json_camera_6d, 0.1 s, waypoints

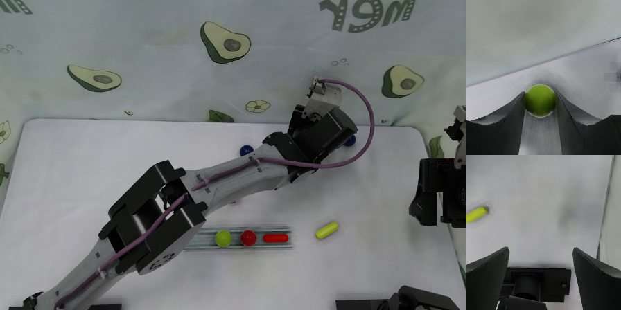R 341 88 576, -2 -3 100, 100 -1 2, 69. L 165 -49 788, 24 -47 85, 95 30 -10, 32. Camera 729, 1 -39 -92
{"right": {"position": [0.341, 0.088, 0.576], "rotation": [-0.007, -1.000, -0.027, 1.000, -0.007, 0.022], "gripper": 0.069}, "left": {"position": [0.165, -0.049, 0.788], "rotation": [0.212, -0.831, -0.514, 0.948, 0.303, -0.098], "gripper": 0.032}}

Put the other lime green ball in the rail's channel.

{"right": {"position": [0.342, 0.088, 0.576], "rotation": [0.001, -0.999, -0.036, 1.000, 0.000, 0.016], "gripper": 0.070}, "left": {"position": [0.155, -0.059, 0.738], "rotation": [0.211, -0.833, -0.512, 0.947, 0.303, -0.103], "gripper": 0.000}}
